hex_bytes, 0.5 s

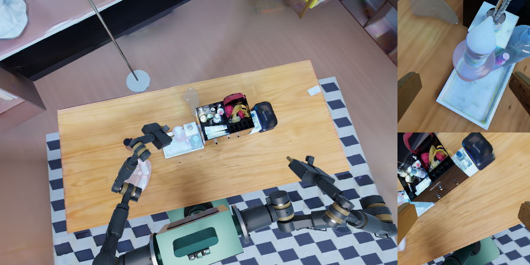R 418 986 91, -17 82 55, 90 36 -25, 72. L -173 1238 279, 43 82 38, 69 -2 -73, 65. Camera 1475, 0 98 22, 100 0 0

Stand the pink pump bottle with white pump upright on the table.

8008008008008008000008A88909008098037FA18C
